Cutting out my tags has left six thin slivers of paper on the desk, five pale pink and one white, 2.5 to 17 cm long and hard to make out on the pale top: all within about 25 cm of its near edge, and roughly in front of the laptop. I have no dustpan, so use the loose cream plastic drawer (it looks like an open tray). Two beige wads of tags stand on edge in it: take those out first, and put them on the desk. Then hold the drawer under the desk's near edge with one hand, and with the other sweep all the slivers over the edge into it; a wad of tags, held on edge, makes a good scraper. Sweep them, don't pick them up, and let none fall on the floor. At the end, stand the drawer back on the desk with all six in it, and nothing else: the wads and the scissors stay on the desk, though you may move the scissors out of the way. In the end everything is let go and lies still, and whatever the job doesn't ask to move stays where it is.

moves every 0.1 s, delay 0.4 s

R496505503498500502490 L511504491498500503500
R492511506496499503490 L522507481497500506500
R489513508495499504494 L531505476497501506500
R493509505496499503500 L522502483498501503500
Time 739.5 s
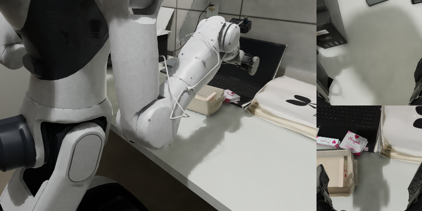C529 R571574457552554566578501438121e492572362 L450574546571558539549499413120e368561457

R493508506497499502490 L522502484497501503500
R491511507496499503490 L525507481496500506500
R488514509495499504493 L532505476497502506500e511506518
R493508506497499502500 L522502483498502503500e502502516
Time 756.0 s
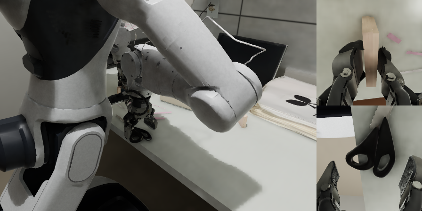C529 R482623420492600499574506567094e530553355 L463620500508600505546501411016e386537523

R498507499e512492511 L498502499
R502504500 L498502499
R501503499 L498502499
R501503498 L498502499
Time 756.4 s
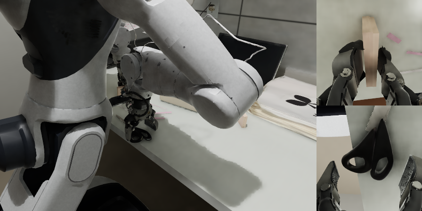C529 R482625420493600499574506567094e532553358 L463620500508600505546501411016e386537523

R501503498 L498502499
R501503498 L498502499
R501503498 L498502499
R501503498 L498502499
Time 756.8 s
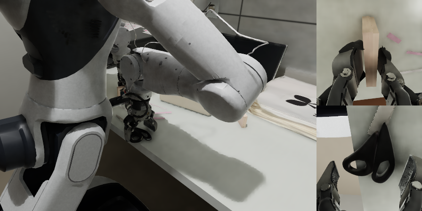C529 R482625420493600499574506567094e534551361 L462620500508600505546501411016e386537523

R501503498 L498502499
R501503498 L498502499
R501503498 L498502499
R501503498 L498502499
R501503498 L498502499
R501503498 L498502499
R500500499500500500486 L498502499
R500497499500500500486 L498502499
R499498498499500500460 L498502499
R499499497499500500460e505496504 L498502499
R499500498500500500460e504496503 L498502499
R499501498500500500460 L498502499
R499501498500500500460 L498502499
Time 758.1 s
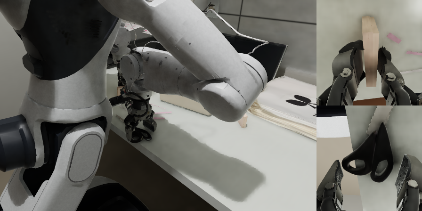C529 R482625420494600499574505568076e535551361 L463620500508600505546501411016e386537523

R499501498500500501460 L498502499
R501493498 L498502499
R503486498 L498502499
R505481501 L498502499
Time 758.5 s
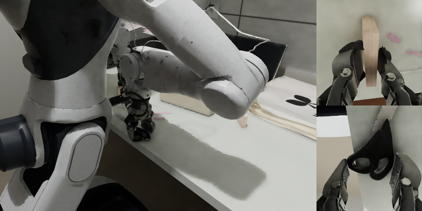C529 R482625420494600499574505567064e536550362 L463620500508600505546501411016e386537523

R505480502e514487510 L498502499
R503488502e512489511 L498502499
R503496502 L498502499
L498502499
